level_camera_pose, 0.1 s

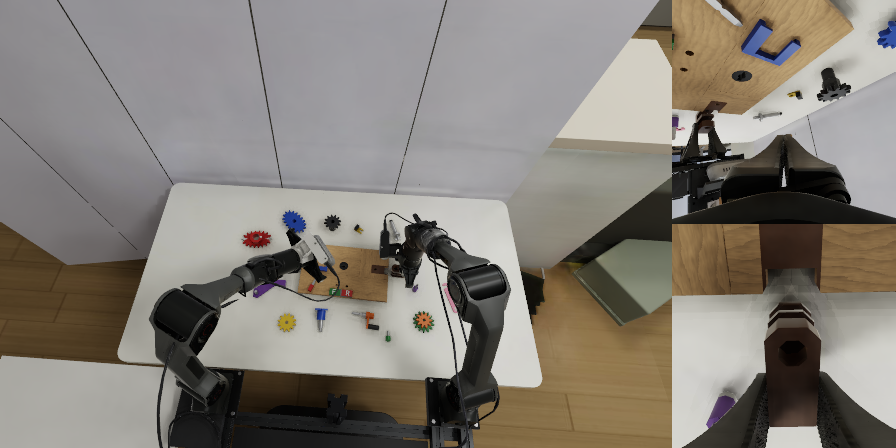R 222 1051 434, 2 100 -3, 11 2 99, 24. L -26 960 458, 60 61 53, -55 -17 82, 0. Camera 1091, 1 87 49, 100 -1 0
R555763359502600497511502599024 L493740364560561553445483582000

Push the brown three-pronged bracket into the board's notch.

R555763359502600497511502599000 L500745361565562543453489587000
